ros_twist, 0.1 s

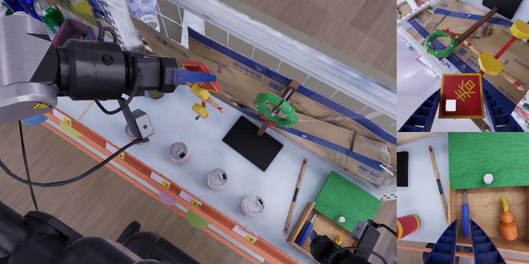R 321 -275 67, 36 23 -90, -6 -96 -26, 20. L 421 136 364, 63 -60 -49, 11 70 -71, 65. Camera 201 4 843, 25 15 -96, 52 -85 0

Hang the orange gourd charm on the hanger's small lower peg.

right_twist: {linear: {x: -0.006, y: -0.049, z: -0.001}, angular: {x: -0.19, y: 0.09, z: -0.01}}
right_gripper: {position: 0.020}
left_twist: {linear: {x: 0.000, y: 0.000, z: 0.000}, angular: {x: 0.00, y: 0.00, z: 0.00}}
left_gripper: {position: 0.024}
